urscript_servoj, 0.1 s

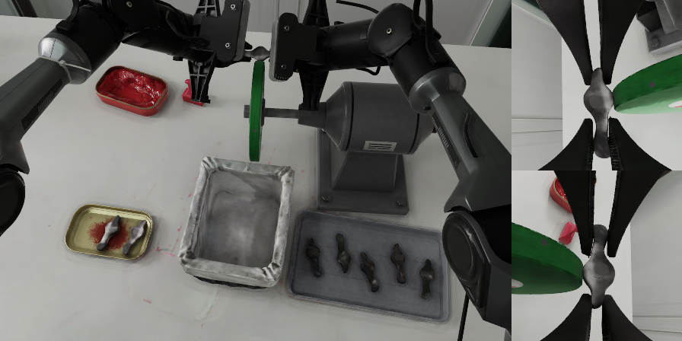R joints 18 127 -116 41 47 -107, 530 -18 202, 45 64 -62, 80 3 61, 7. L joints -19 122 -111 -40 46 106, 525 39 206, 47 -59 -66, -79 5 -61, 11. Camera 1 -38 724, 53 6 -85, 10 -99 0
servoj([0.3185, 2.2121, -2.0211, 0.7169, 0.8179, -1.8615]) # right
rq_move(236) # right
servoj([-0.3235, 2.1370, -1.9308, -0.6987, 0.7992, 1.8445]) # left
rq_move(228) # left

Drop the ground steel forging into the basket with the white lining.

servoj([0.3108, 2.2915, -2.2089, 0.6558, 0.9180, -1.7623]) # right
rq_move(255) # right
servoj([-0.3144, 2.2007, -2.0811, -0.6534, 0.8780, 1.7756]) # left
rq_move(195) # left
